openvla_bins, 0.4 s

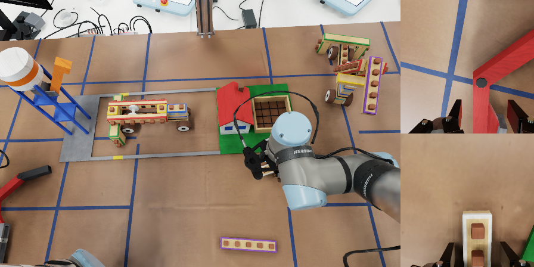R 232 107 823, 13 38 92, -32 -86 40, 51. L -647 198 770, 2 61 79, 98 -19 12, 54. Camera 828, -5 -41 -91

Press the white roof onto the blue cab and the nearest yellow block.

129 128 129 128 128 128 149 128 128 128 128 128 128 156
